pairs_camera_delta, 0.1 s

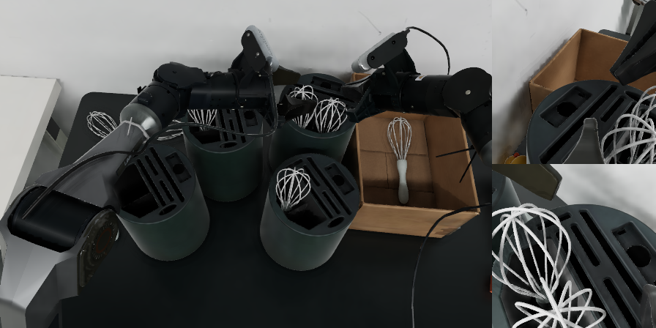R 184 -131 695, -51 -20 84, 75 -58 31, 0. L 92 -122 667, 91 -6 41, 29 79 -53, 63. Camera 800, 0 -47 -88

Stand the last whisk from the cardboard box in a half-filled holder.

R: position x=+30 y=-14 z=-15 rotation rx=-1.6 ry=+2.9 rz=+5.7 | L: position x=-12 y=-19 z=-68 rotation rx=-2.1 ry=-3.9 rz=-0.7 grip=+1
